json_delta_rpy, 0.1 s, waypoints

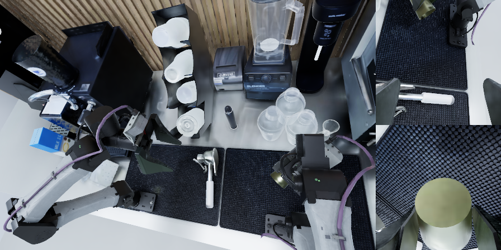R 155 -265 117, 35 7 -93, -63 -72 -29, 53. L 139 43 300, -2 -97 -22, -96 -4 29, 86. Camera 7 -201 810, 38 36 -85, 18 -93 -32

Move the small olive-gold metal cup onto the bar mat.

{"right": {"position": {"x": -18.7, "y": 37.6, "z": 12.9}, "rotation": {"roll": -5.7, "pitch": 0.6, "yaw": 34.5}, "grip": 0.44}, "left": {"position": {"x": 0.0, "y": 0.5, "z": 0.3}, "rotation": {"roll": 0.0, "pitch": -0.2, "yaw": -0.4}, "grip": 1.00}}
